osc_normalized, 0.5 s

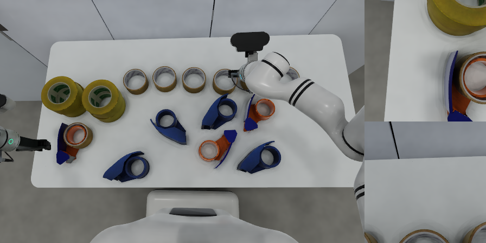R 524 -149 93, 43 -1 -90, 0 -100 1, 15. L 252 488 136, 0 0 -100, 14 -99 0, 15. Camera 159 17 849, 24 4 -97, 1 -100 -4

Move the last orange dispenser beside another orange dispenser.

[0.000, 0.000, 0.000, 0.000, 0.000, 0.000, 0.51, 0.051, 0.010, -0.150, 0.000, 0.000, 0.000, 0.50]
